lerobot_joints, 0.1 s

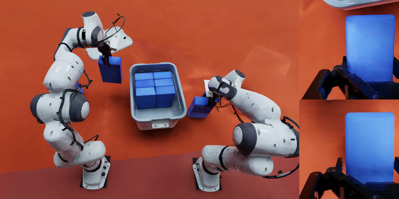R joints -8 -15 1 -147 21 128 69, 420 -380 204, 1 29 -96, 100 -3 0, 87. L joints 14 6 -20 -93 -5 101 -96, 599 305 409, 2 -13 -99, -100 2 -3, 71. Camera -179 42 1210, 52 -1 -86, 2 -100 3
{"right_j1.pos": -7.8, "right_j2.pos": -15.2, "right_j3.pos": 0.9, "right_j4.pos": -146.9, "right_j5.pos": 21.1, "right_j6.pos": 127.7, "right_j7.pos": 68.7, "right_grip.pos": 99, "left_j1.pos": 13.9, "left_j2.pos": 6.0, "left_j3.pos": -20.0, "left_j4.pos": -92.5, "left_j5.pos": -4.9, "left_j6.pos": 100.7, "left_j7.pos": -96.0, "left_grip.pos": 81}

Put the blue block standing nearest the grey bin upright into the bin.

{"right_j1.pos": -8.0, "right_j2.pos": -16.4, "right_j3.pos": 3.7, "right_j4.pos": -147.4, "right_j5.pos": 16.2, "right_j6.pos": 128.9, "right_j7.pos": 74.8, "right_grip.pos": 100, "left_j1.pos": 12.7, "left_j2.pos": -0.7, "left_j3.pos": -20.6, "left_j4.pos": -94.4, "left_j5.pos": -5.5, "left_j6.pos": 97.2, "left_j7.pos": -100.3, "left_grip.pos": 36}
